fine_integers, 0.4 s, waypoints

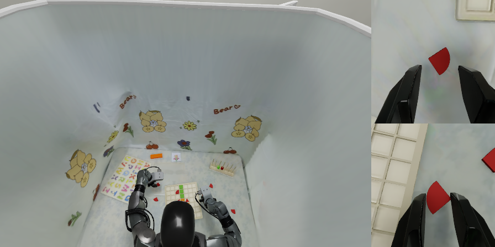R 276 -136 36, 56 16 -81, 34 -94 5, 24. L 349 185 29, 5 -33 -94, -99 -16 1, 37. Camera -47 -3 1096, 66 1 -75, 3 -100 2
27605,-13604,3633,-28869,-5312,-9447,2369,34897,18529,2948,22007,-18740,3753,3728

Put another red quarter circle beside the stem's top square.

27931,-8091,4133,-26719,-9650,-9293,1828,34905,18493,2936,22077,-18761,3804,3788
